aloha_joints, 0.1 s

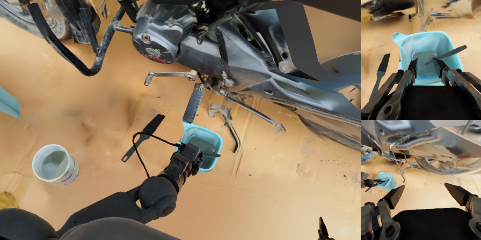R joints -127 65 69 135 33 -26 -23, 290 -335 375, 77 20 -61, 24 -97 -1, 101. L joints 77 -71 7 -101 -29 28 -32, 384 62 130, 68 -12 -72, -18 -98 0, 37. Camera 113 10 1214, 31 12 -94, 37 -93 0
[1.342, -1.237, 0.117, -1.764, -0.503, 0.487, -0.567, 0.37, -2.224, 1.139, 1.202, 2.357, 0.582, -0.447, -0.404, 1.00]

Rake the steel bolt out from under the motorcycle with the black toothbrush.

[1.343, -1.235, 0.117, -1.764, -0.504, 0.488, -0.565, 0.38, -2.224, 1.139, 1.202, 2.357, 0.582, -0.447, -0.404, 1.00]
